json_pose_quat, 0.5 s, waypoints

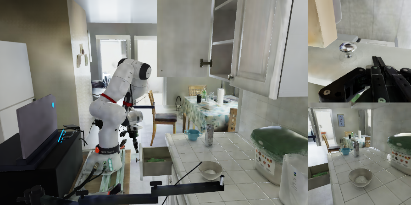R 168 335 -88, 16 -27 -95, 3 96 -27, 0. Camera 130 -1042 646, 12 96 -24, 99 -12 0
{"arm": {"position": [0.168, 0.335, -0.088], "rotation": [0.080, 0.006, 0.987, -0.138], "gripper": 0.000}}

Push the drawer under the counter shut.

{"arm": {"position": [0.198, 0.326, -0.090], "rotation": [0.107, -0.004, 0.981, -0.164]}}
